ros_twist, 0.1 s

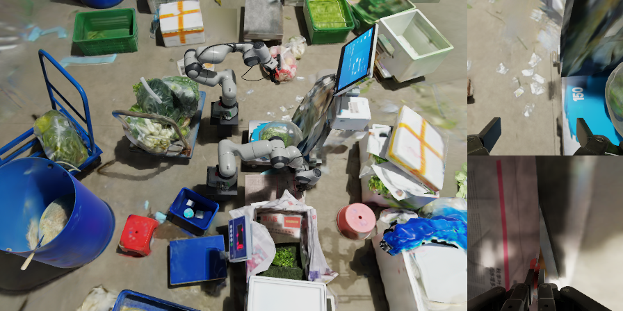R 601 -302 70, -11 -1 -99, 99 1 -11, 8. L 345 359 656, 43 2 -90, -2 -100 -3, 88. Camera 50 -1195 2413, 0 45 -89, 100 2 1

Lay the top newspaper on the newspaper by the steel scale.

right_twist: {linear: {x: 0.015, y: -0.001, z: -0.039}, angular: {x: -0.03, y: -0.04, z: 0.01}}
right_gripper: {position: 0.000}
left_twist: {linear: {x: 0.000, y: 0.000, z: 0.000}, angular: {x: 0.00, y: 0.00, z: 0.00}}
left_gripper: {position: 0.088}
